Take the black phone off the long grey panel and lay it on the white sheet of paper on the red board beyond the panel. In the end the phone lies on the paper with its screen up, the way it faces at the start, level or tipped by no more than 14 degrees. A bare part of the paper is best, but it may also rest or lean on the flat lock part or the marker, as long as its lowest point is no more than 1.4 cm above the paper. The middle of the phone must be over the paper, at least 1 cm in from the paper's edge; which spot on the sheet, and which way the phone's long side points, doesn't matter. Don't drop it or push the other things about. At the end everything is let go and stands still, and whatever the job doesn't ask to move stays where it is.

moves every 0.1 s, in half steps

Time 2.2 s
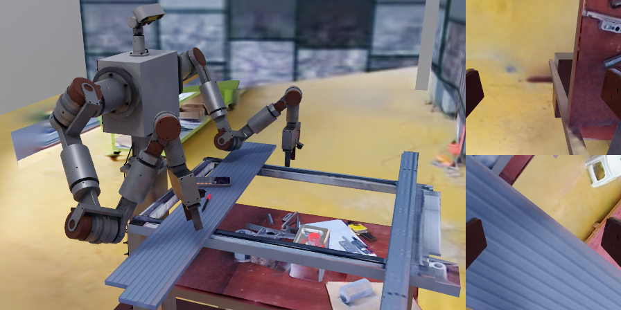C520 R469672577524597493533485407084e414664555 L559698768498600498466498406085e497672764

L499488498
R496502501 L496478495
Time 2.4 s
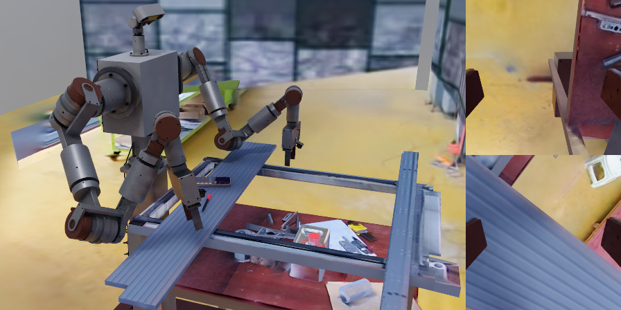C520 R469672577524597493533485407084e414664555 L559696768498600499466498406085e497671764

R496502501 L497474492
L497474492e516496513
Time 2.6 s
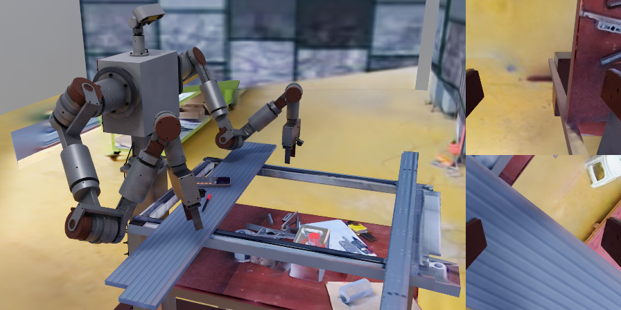C520 R469672577524597493533485407084e414664555 L559694768498600499466498406085e498670763

L497472492e517498517
L496472495
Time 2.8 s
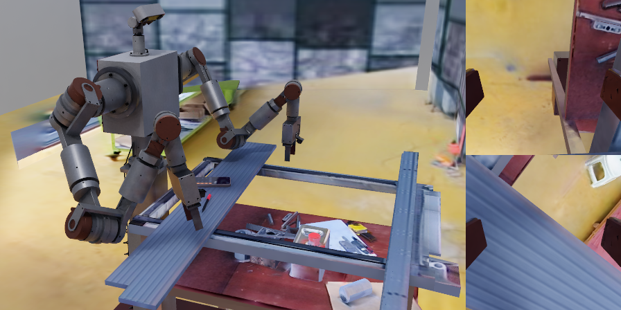C520 R469672577524597493533485407084e414664555 L559691767498600499466498406085e500670765

L495474493
L496486495
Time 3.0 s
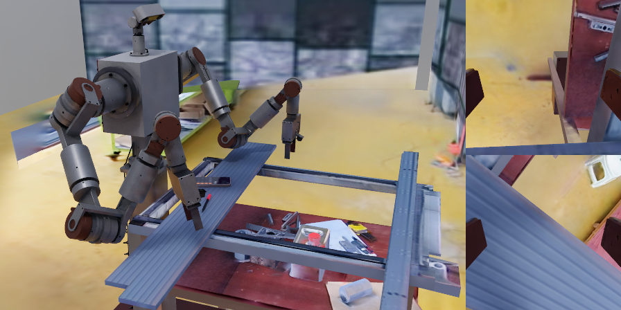C520 R469672577524597493533485407084e414664555 L558688767498600499465498406085e502669765

L499498496
hold
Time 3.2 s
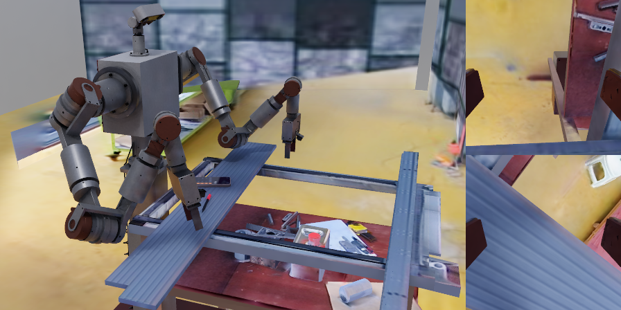C520 R469672577524597493533485407084e414664555 L558688767498600499466498406085e502668765

hold
L499500496e497500499
L498498488e499500498
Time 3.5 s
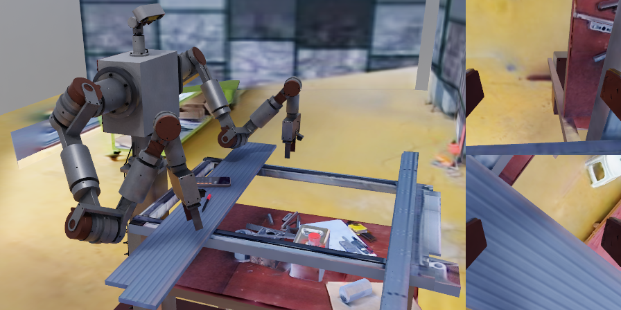C520 R469672577524597493533485407084e414664555 L558687766498600499466498406085e502668765

L501496478497498499500e499500496
L502494465497496497500e501498496
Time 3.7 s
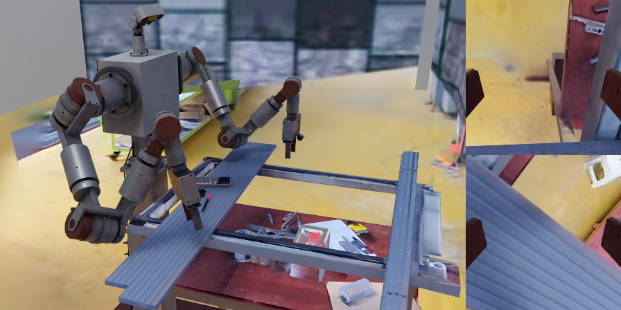C520 R469672577524597493533485407084e414664555 L559687763499600498467497406085e502668764

L501490455495496498500e500498494
L500488447495498498500e502496493
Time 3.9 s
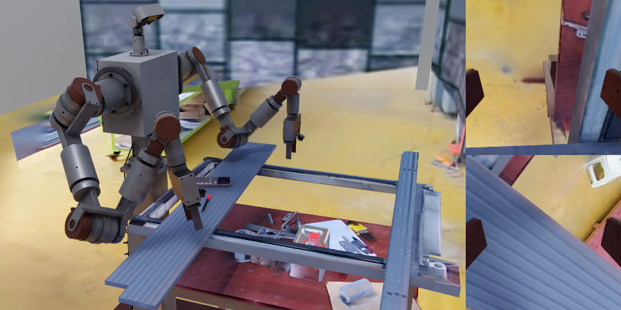C520 R469672577524597493533485407084e414664555 L559686758500600496469496405085e502668764

L496486437495496498500e501496491
L491484429493496498500e501494491
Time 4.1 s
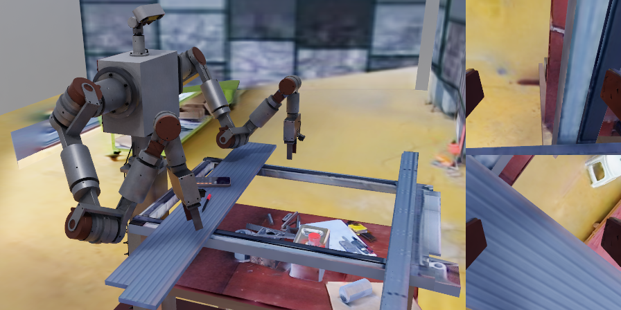C520 R469672577524597493533485407084e414664555 L558684752501600494471494404085e503667763

L487484424493496498500e503494490
L483484419494494500500e502494489
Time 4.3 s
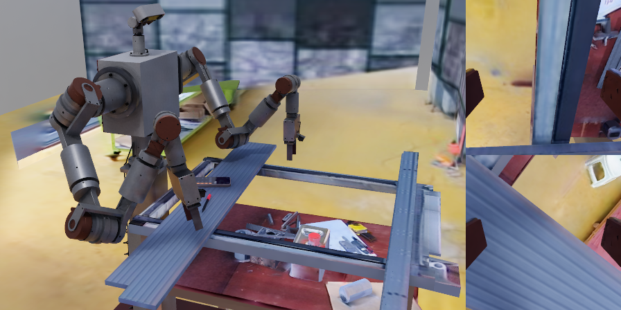C520 R469672577524597493533485407084e414664555 L557682743501600492474492404085e503667762

L475482415492494503500e503492486
L468480412492496503500e503492486
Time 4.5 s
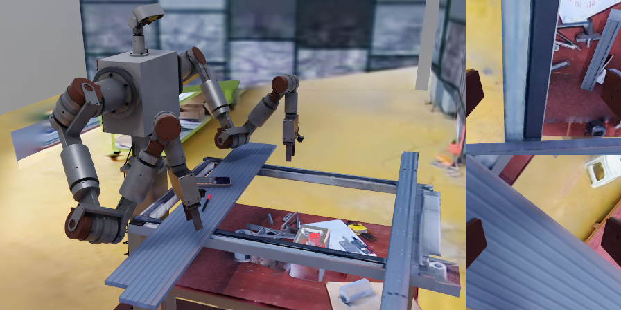C520 R469672577524597493533485407084e414664555 L554680734501599489476489403085e503666761

L460482413494496502500e502492487
L452484415495494504500e501492485
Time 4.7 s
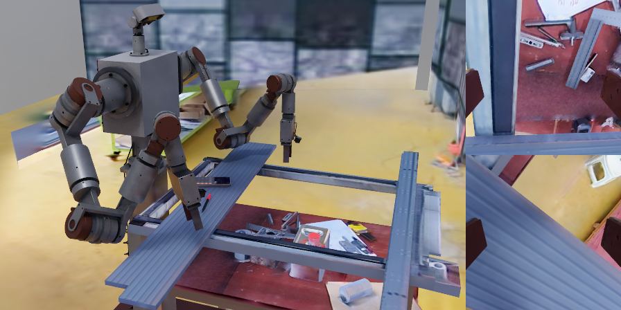C520 R469672577524597493533485407084e414664555 L550678725500599487479487403085e504665759

L446484417496494508500e501490485
L439486420498496507500e503490484
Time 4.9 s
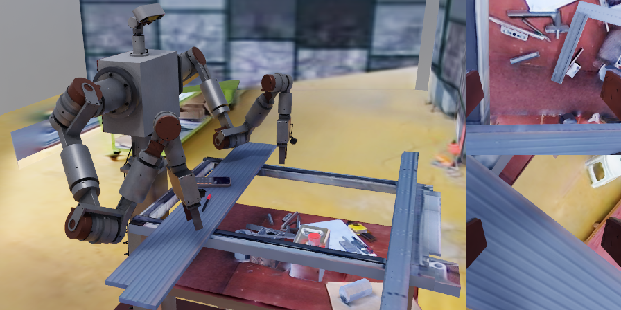C520 R469672577524597493533485407084e414664555 L544677717497599486483486403085e504664758

L432488425498496507500e501490485
L427490433501494508500e500492483
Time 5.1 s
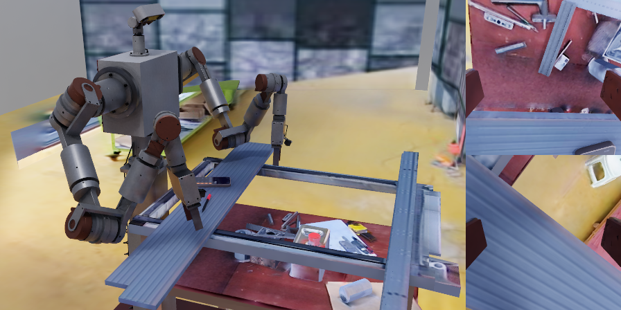C520 R469672577524597493533485407084e414664555 L537676709495599486486485402085e504663756

L425492440503494509500e500490483
L423494447503496509500e500490483
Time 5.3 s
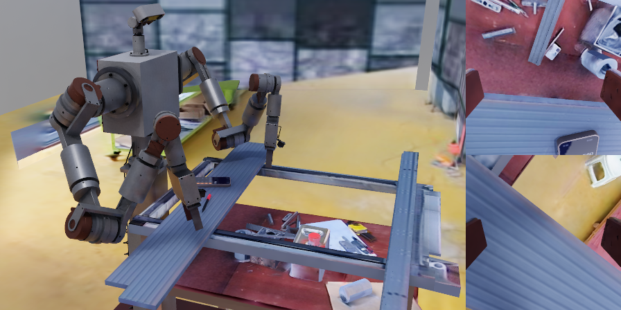C520 R469672577524597493533485407084e414664555 L529675703492599487489486402085e504662755

L422494456505496509500e499492485
L425496464507494508500e499490485
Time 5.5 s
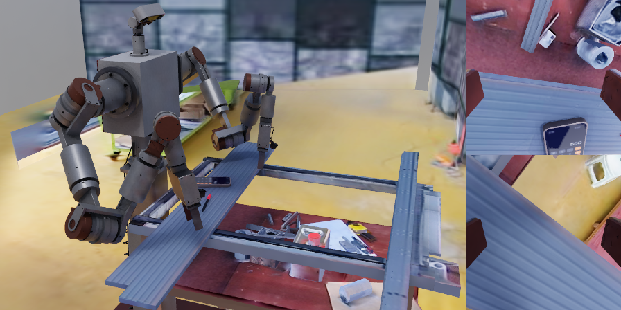C520 R469672577524597493533485407084e414664555 L521674699489599489492488401085e504661753

L428498471507494508500e499492485
L430500477509496507500e497494486
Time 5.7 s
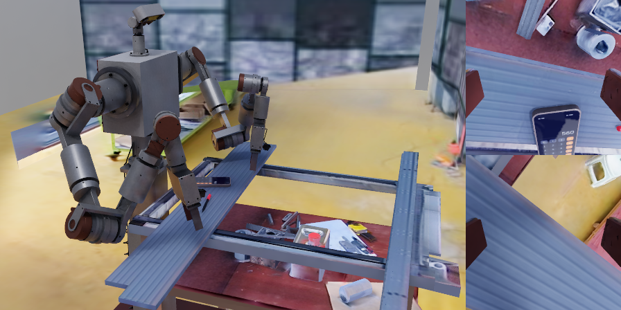C520 R469672577524597493533485407084e414664555 L514674696486599492495491400085e504660752

L436502481508496505500e498494488
L442502487508496505500e498494490
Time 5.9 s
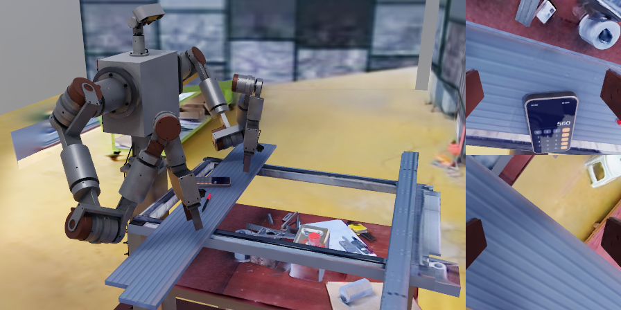C520 R469672577524597493533485407084e414664555 L507674695485599495498495400085e504659751

L448502491508496504500e497496491
L456502495507498502500e497496491
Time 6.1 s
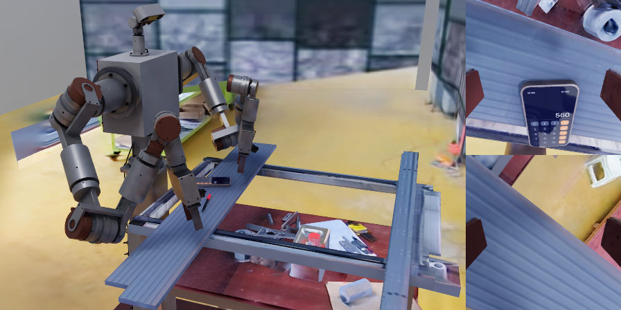C520 R469672577524597493533485407084e414664555 L502675694484599498499498400085e504658750

L465500498505498502500e497496492
L476500498e498498494
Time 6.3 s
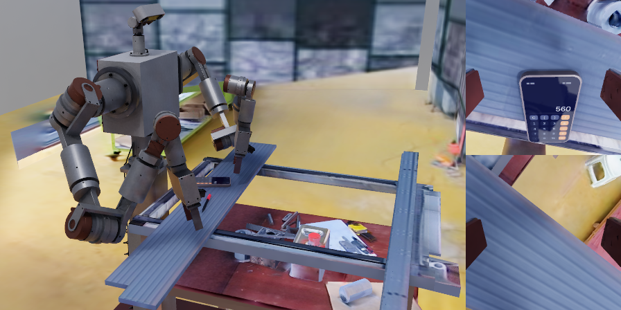C520 R469672577524597493533485407084e414664555 L499675694483599499500499400085e504658749

L484500497503500501500e499498496
L493500498e499498498
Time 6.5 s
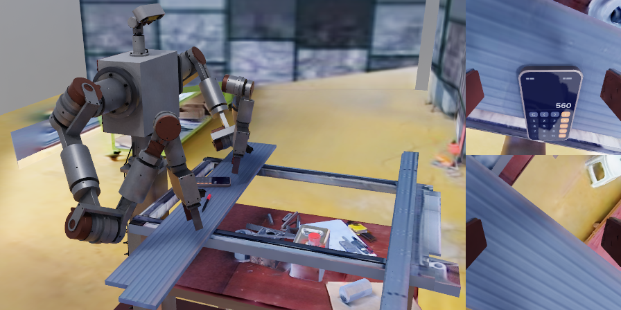C520 R469672577524597493533485407084e414664555 L498675694483598500500500400085e504658749

hold
hold
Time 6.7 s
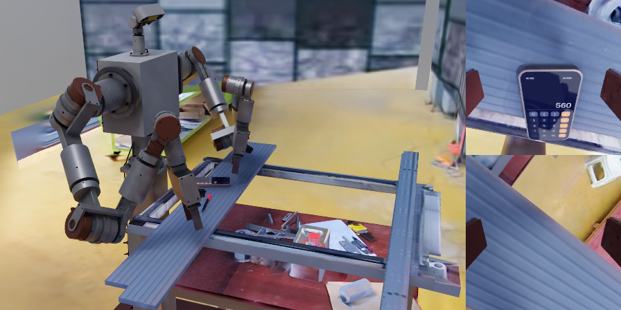C520 R469672577524597493533485407084e414664555 L498675694483598500500500400085e504658749

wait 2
L487504494e501502502
L456512484497498499500e506500504
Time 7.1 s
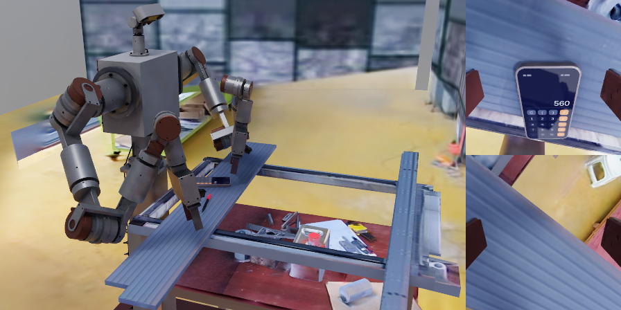C520 R469672577524597493533485407084e414664555 L495675692483599500501500400085e504658749

L420522480e510500509
L400530488e512498510
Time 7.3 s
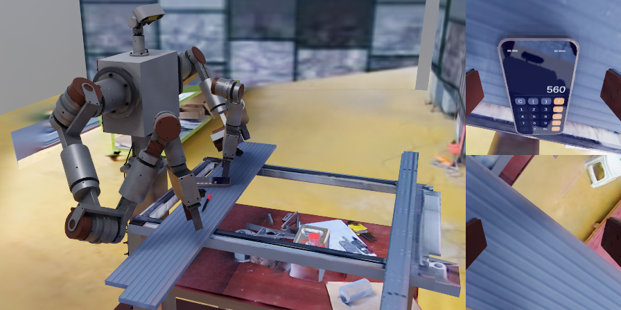C520 R469672577524597493533485407084e414664555 L486678690483599499502499400085e505658750

L400532500e512498509
L430526506503502501500e507500506
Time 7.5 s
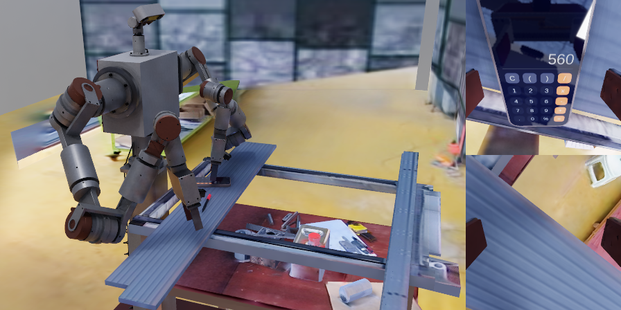C520 R469672577524597493533485407084e414664555 L476681690483599499502499400085e506658751

L472512504e503500501
L494502500
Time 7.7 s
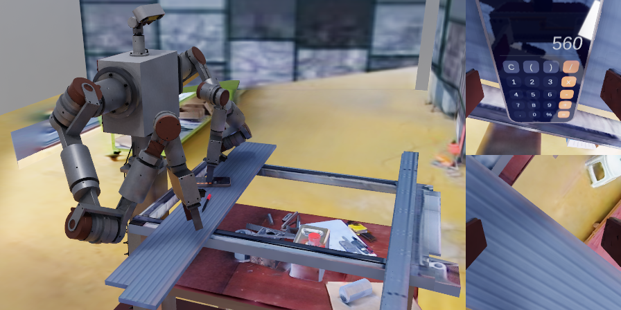C520 R469672577524597493533485407084e414664555 L474682691483598500501500400085e506657751

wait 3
L501506502
L503510501
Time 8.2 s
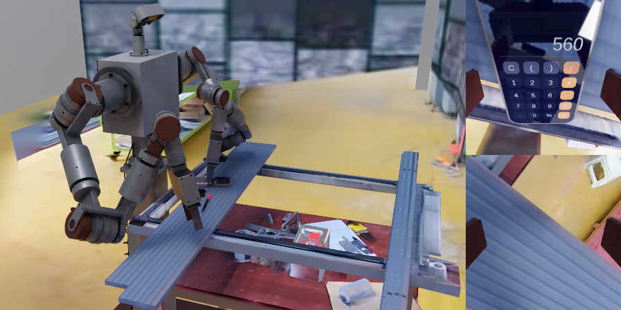C520 R469672577524597493533485407084e414664555 L474682691483599500501500400085e507658751

L503510501
L501510502
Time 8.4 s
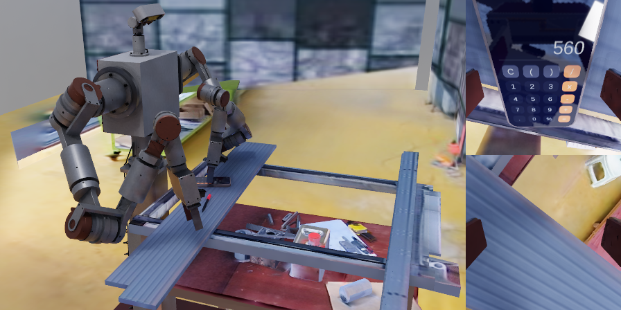C520 R469672577524597493533485407084e414664555 L475683691483599500501500400085e506658752

L501510502e484518502
L500508500e481518501
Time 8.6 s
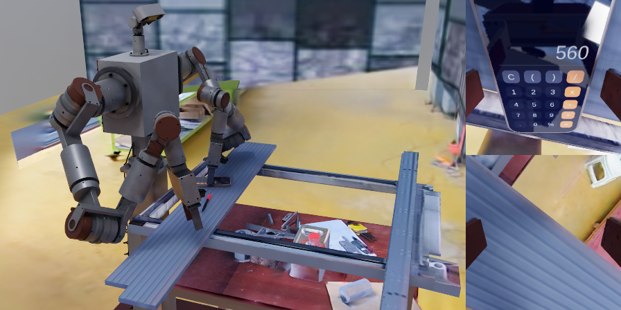C520 R469672577524597493533485407084e414664555 L475684691483599500501500400085e505660752

L497508499
L500508500
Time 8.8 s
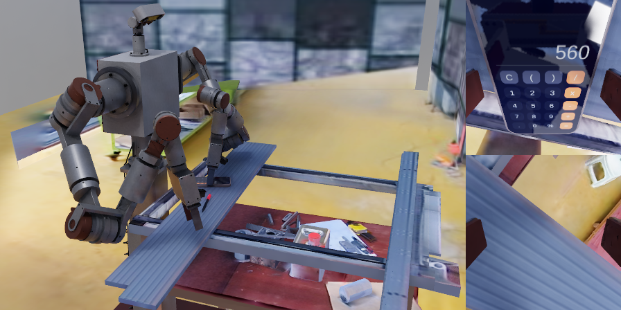C520 R469672577524597493533485407084e414664555 L475685691483599500501500400085e504660752

L500506500
L500504500
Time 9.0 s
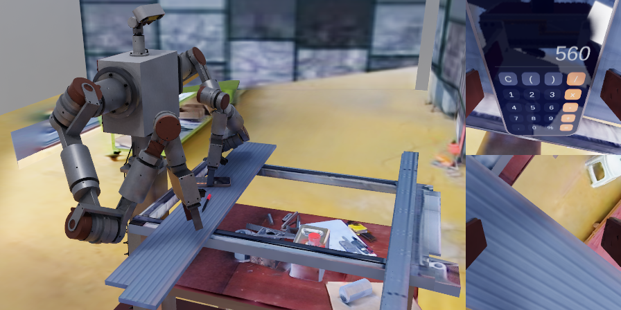C520 R469672577524597493533485407084e414664555 L475686691483599500501500400085e504661752

L500504500e487512500
L500506500e485514501
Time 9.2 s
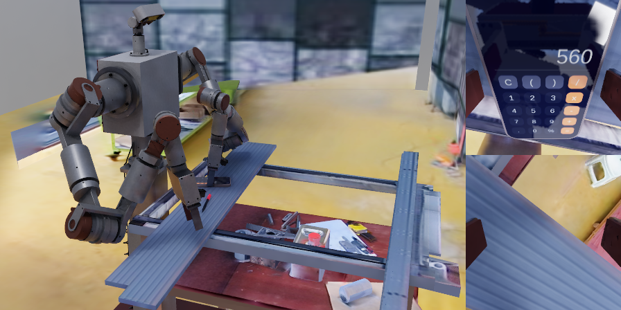C520 R469672577524597493533485407084e414664555 L475686691483599500501500400085e503662752

L498506501
L498504501
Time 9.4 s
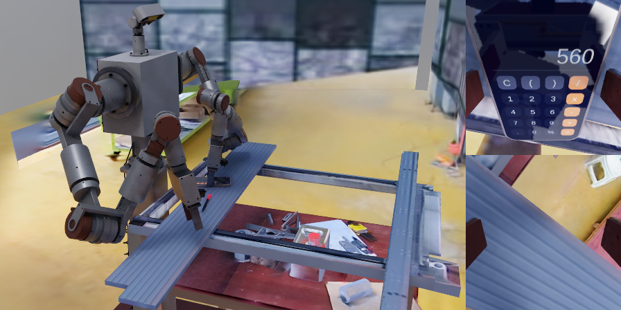C520 R469672577524597493533485407084e414664555 L475687691483599500501500400085e503662752

L500504500
L500506500
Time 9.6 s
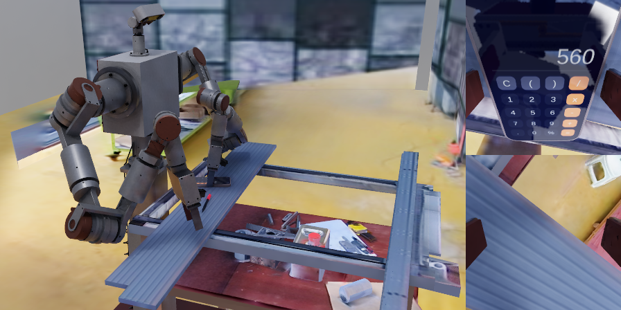C520 R469672577524597493533485407084e414664555 L475687691483599500501500400085e502662752

L500506500
L500506500
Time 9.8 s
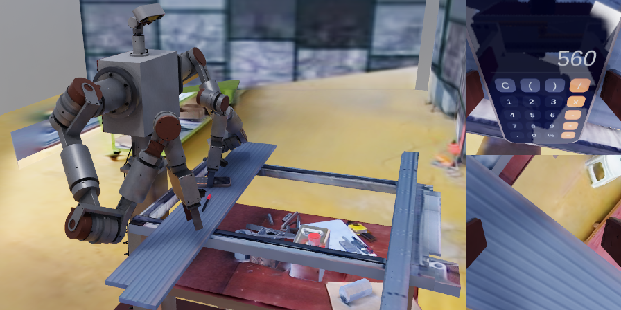C520 R469672577524597493533485407084e414664555 L475688691483599500501500400085e502663753

L500504500e487510500
Le487510498
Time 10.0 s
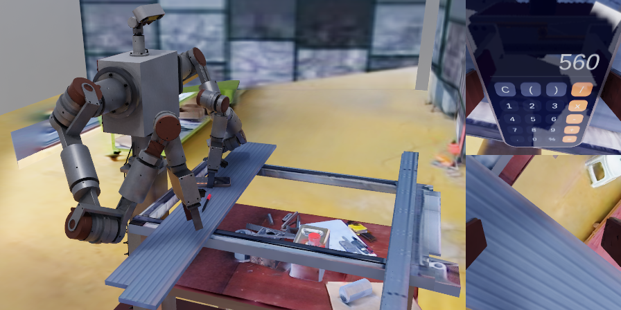C520 R469672577524597493533485407084e414664555 L475688691483599500501500400085e501664753

hold
hold
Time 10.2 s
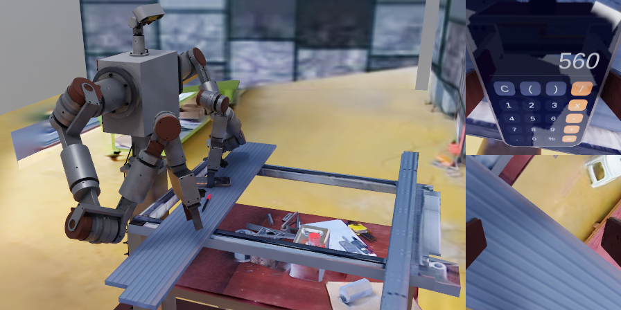C520 R469672577524597493533485407084e414664555 L475688691483599500501500400085e501664753

hold
hold
L500502500500498500460
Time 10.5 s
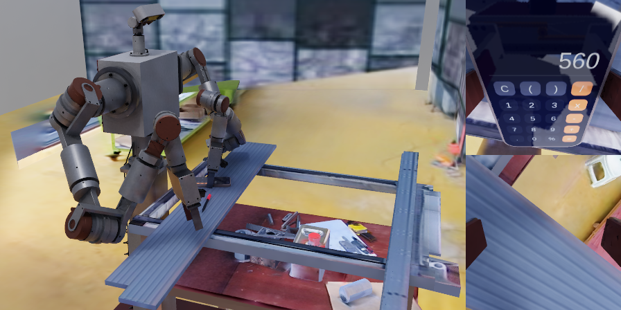C520 R469672577524597493533485407084e414664555 L475688691483599500501500400081e501664753

L500502500500498500460
L500500500500500500460
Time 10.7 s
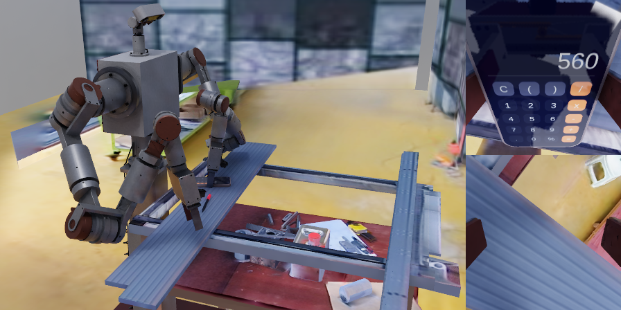C520 R469672577524597493533485407084e414664555 L475688691483599500501500400078e501664753

L500500500500500500460
L500500500500500500460
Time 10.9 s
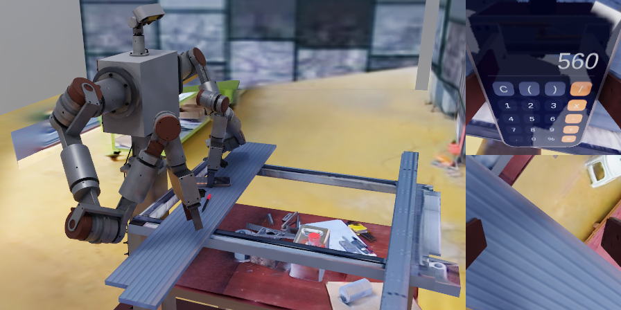C520 R469672577524597493533485407084e414664555 L475688691483599500501500400078e501664753

L500488500
L500476500
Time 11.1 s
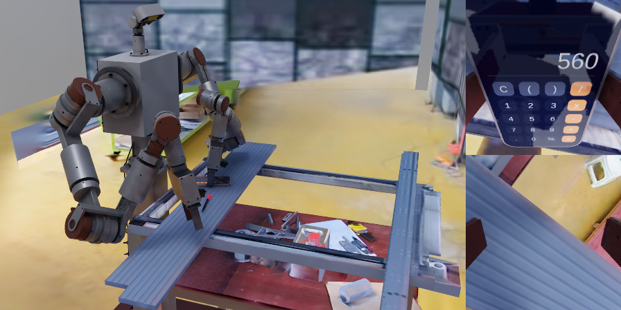C520 R469672577524597493533485407084e414664555 L475688691483598500502500400078e501664752

L500472500
L499470498
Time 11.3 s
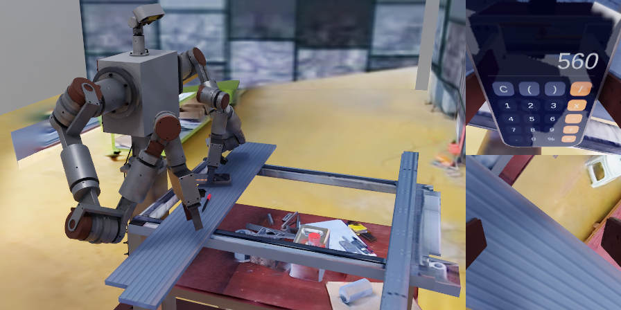C520 R469672577524597493533485407084e414664555 L475684691483598500502501400078e501662751

L499476498
L499488498e517486500
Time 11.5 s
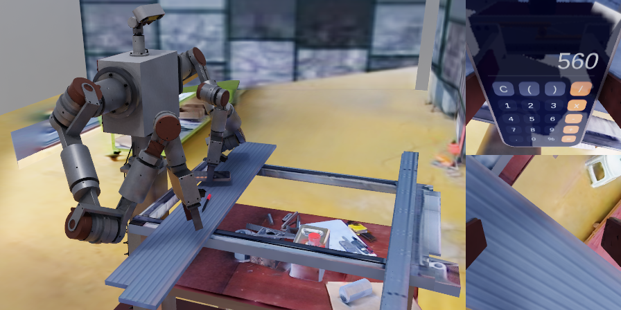C520 R469672577524597493533485407084e414664555 L474682691483598500502500400078e501661749

Le517490505
hold
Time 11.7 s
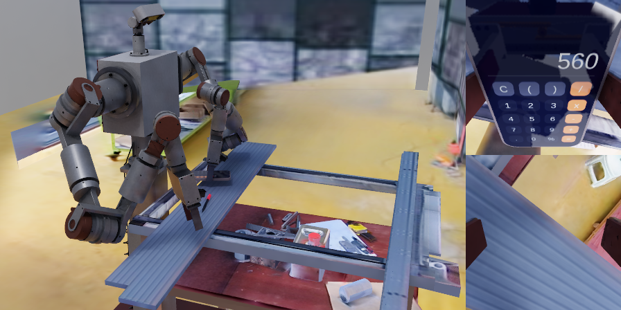C520 R469672577524597493533485407084e414664555 L475682691483598500502500400078e502660750

hold
hold
L517502494500488500490e506498504
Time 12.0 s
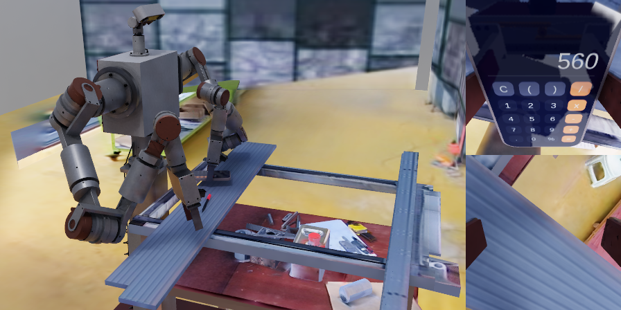C520 R469672577524597493533485407084e414664555 L475682691483598500503500400078e503660750

L561504475503460501490e521488510
L622506455504426501490e540474515
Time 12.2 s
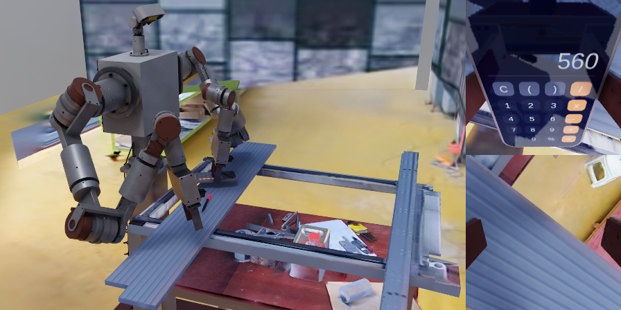C520 R469672577524597493533485407084e414664555 L484682687482598497523502403078e506658751

L681502447505400502490e554462521
L722496455503384503490e561452527
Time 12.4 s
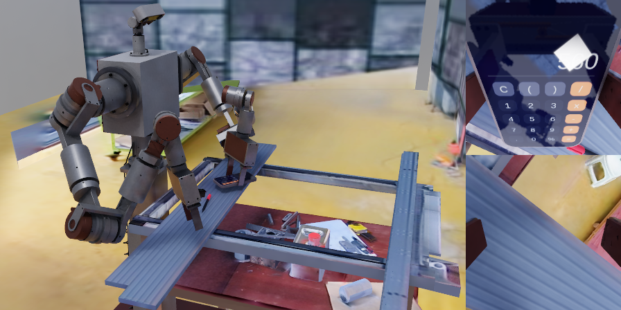C520 R469672577524597493533485407084e414664555 L504683682483598492560504420078e511654753

L742490475499376504490e562448530
L740484497498382507490e558446530
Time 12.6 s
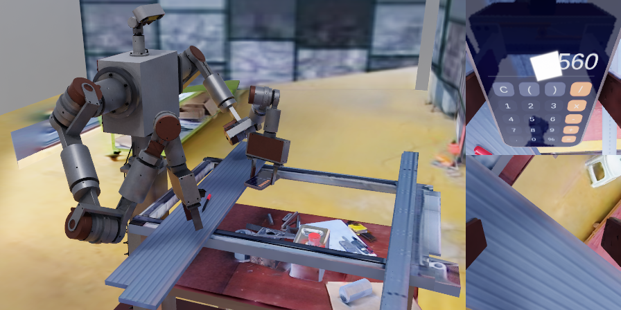C520 R469672577524597493533485407084e414664555 L529682680486598485589506455078e518649757

L714482515496396508490e549448525
L666482522496420506490e537458520
